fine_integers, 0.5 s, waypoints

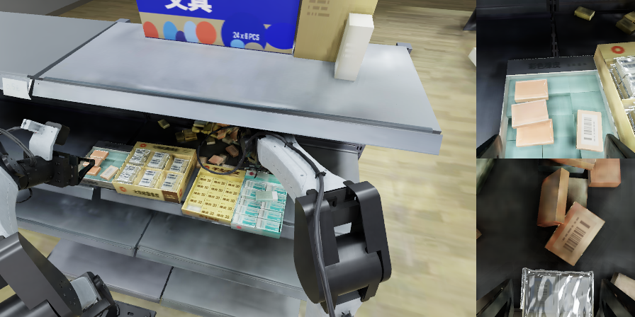R 426 -42 24, 57 3 -82, 6 -100 0, 63. L 260 385 96, 84 -3 -54, -4 -100 0, 69. Camera -76 -99 557, 68 16 -72, 23 -97 0
42596,-4236,2393,-29821,-962,-9349,6291,25985,38497,9630,27405,-617,15001,6946

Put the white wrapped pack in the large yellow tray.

43006,-4030,1142,-29859,-1065,-9186,6246,25994,38480,9647,27395,-622,15006,7050
